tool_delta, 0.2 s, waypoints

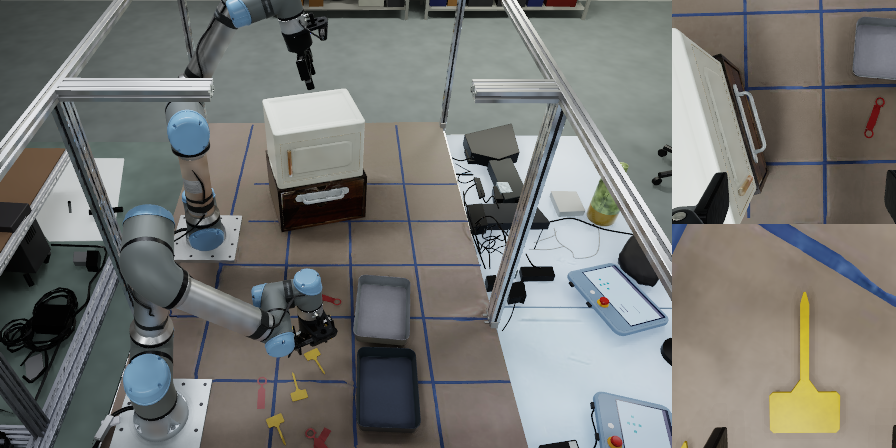R -74 1445 1003, 0 100 0, -87 0 -50, 88. L -71 798 1494, 26 97 0, -1 0 -100, 87. Camera 1490, 0 68 74, 100 0 0

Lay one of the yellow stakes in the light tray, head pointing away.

R498500534500500500500 L501500500
